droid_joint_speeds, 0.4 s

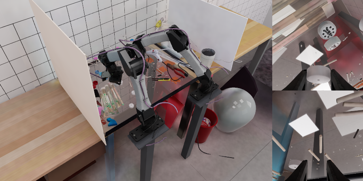R joints 30 133 105 -71 -19 60, 325 24 49, -29 21 -94, -52 -85 -3, 23. L joints -2 110 75 -51 19 -48, 361 163 72, 6 -33 -94, 71 -66 27, 29. Camera -520 706 1072, 55 -42 -73, -61 -79 0

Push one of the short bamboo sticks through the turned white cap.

[0.00, 0.01, 0.00, 0.01, -0.01, -0.01, 0.75, -0.01, 0.33, 0.35, -0.34, -0.02, -0.18, 0.71]
